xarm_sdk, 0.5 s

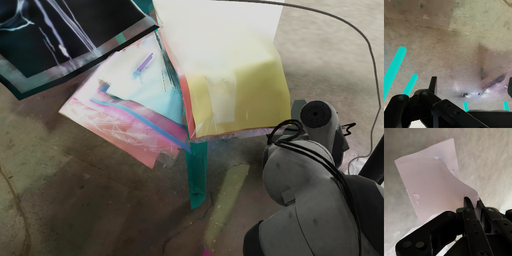R 807 -189 118, 64 -27 -72, 73 -11 68, 9. L 352 654 398, 50 1 -87, 0 100 2, 87. Camera -31 0 870, 68 22 -70, 32 -95 0
right.set_servo_cartesian([806.9, -188.6, 118.0, 136.8, 7.1, 74.5])
right.set_gripper_position(83)
left.set_servo_cartesian([351.8, 654.4, 398.3, 178.9, 29.9, 179.3])
left.set_gripper_position(846)

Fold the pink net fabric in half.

right.set_servo_cartesian([830.2, -187.8, 104.3, 138.2, 7.2, 72.9])
right.set_gripper_position(0)
